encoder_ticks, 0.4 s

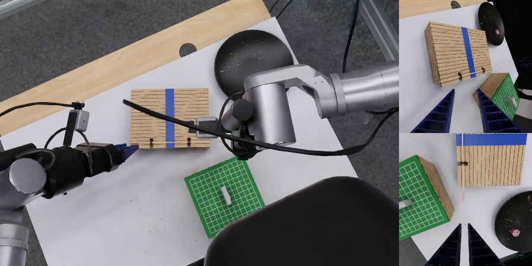R joints -50 -48 69 -112 -51 73 -81, 281 -116 141, 7 16 -98, 91 -41 0, 13. L joints -28 42 -33 -72 97 57 116, 363 115 136, 11 -72 -68, -45 -65 61, 40. Camera 171 29 1129, 15 -7 -99, -43 -90 0
1485,1503,2831,776,1470,2881,1129,13,1724,2530,1668,1225,3146,2701,3371,40

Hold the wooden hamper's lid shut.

done
